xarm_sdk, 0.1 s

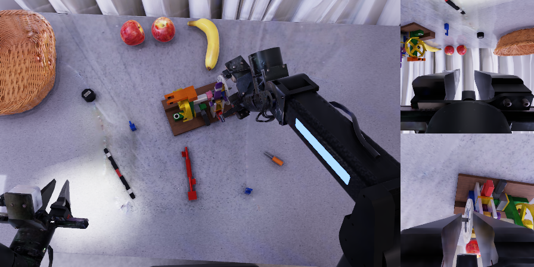R 466 -114 125, 38 23 -89, -49 87 1, 14. L 256 284 191, 91 -9 -41, 10 100 0, 25. Camera 156 -5 766, 34 -1 -94, -3 -100 0
right.set_servo_cartesian([466.2, -114.5, 124.7, 179.1, 26.6, -151.0])
right.set_gripper_position(139)
left.set_servo_cartesian([255.5, 284.1, 191.3, 179.3, 65.9, 173.9])
left.set_gripper_position(253)

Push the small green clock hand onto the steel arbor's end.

right.set_servo_cartesian([459.9, -170.8, 111.0, 175.0, 26.2, -132.3])
right.set_gripper_position(145)
left.set_servo_cartesian([255.5, 284.0, 191.3, 179.5, 66.0, 174.0])
